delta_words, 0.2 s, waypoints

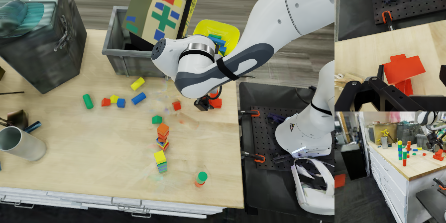R 182 744 439, 62 78 -2, -23 16 -96, 82. Camera 824, 0 89 46, 100 0 0

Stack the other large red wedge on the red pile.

R left 3 up 3 away 7 tipnear 3 ccw 10 tipright 8 open 1
